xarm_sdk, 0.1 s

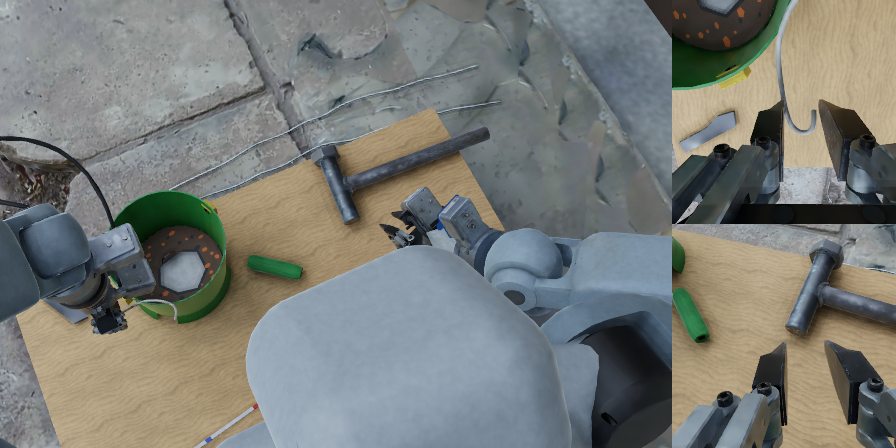R 363 -211 287, 66 24 -71, 35 -94 0, 26. L 381 212 324, -1 -4 -100, -100 -1 1, 22. Camera -29 67 1481, 33 -16 -93, -43 -90 0
right.set_servo_cartesian([362.7, -211.0, 287.3, 179.8, -45.0, 20.4])
right.set_gripper_position(217)
left.set_servo_cartesian([380.7, 212.2, 324.3, 179.2, -2.1, -89.2])
left.set_gripper_position(188)

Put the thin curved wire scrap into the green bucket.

right.set_servo_cartesian([362.5, -210.9, 287.2, 179.8, -45.0, 20.5])
right.set_gripper_position(209)
left.set_servo_cartesian([429.7, 172.2, 330.2, 179.7, -2.2, -91.6])
left.set_gripper_position(0)
